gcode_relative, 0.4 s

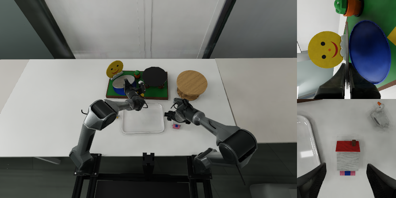R 227 -192 85, 24 -4 -97, -19 -98 -1, 74. L 457 122 92, 83 41 -38, -33 -19 -92, 4. Camera -137 -21 907, 52 0 -86, 0 -100 0

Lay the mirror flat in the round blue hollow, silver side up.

T1 G91 G1 X0.4 Y-0.4 Z0.1 A-0.2 B-0.1 C0.2 S74.0
T2 G91 G1 X1.9 Y-3.7 Z-7.7 A0.0 B0.5 C0.0 S0.0
